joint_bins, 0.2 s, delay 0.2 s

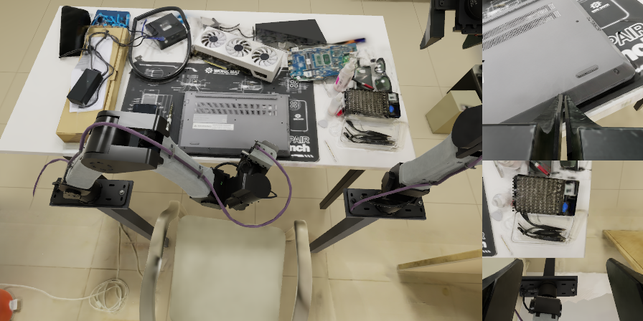R joints -10 86 111 -87 -4 -11, 276 -443 314, 47 -1 -88, 2 -100 2, 87. L joints -93 128 63 36 -68 -17, 129 -59 36, 91 -37 -17, -40 -90 -17, 2. Camera -240 -13 773, 42 1 -91, 4 -100 1

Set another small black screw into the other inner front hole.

128 128 128 128 128 128 255 128 128 129 126 127 126 0
